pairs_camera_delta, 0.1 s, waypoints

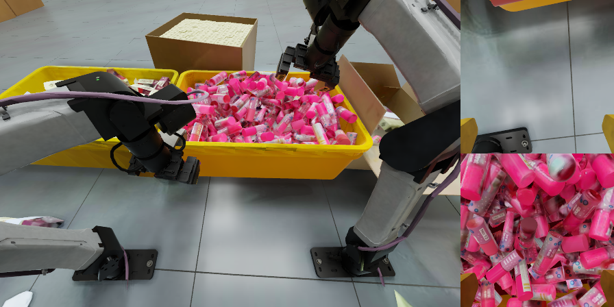R 194 -199 512, -7 24 97, 96 27 0, 94. L -148 54 452, 3 50 86, 99 13 -11, 94. Camera 566, 0 -64 -77

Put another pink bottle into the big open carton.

R: position x=-21 y=+7 z=-22 rotation rx=+0.1 ry=+0.9 rz=+0.9 grip=+1 | L: position x=+1 y=-1 z=+0 rotation rx=-0.1 ry=-0.2 rz=-0.1 grip=+1
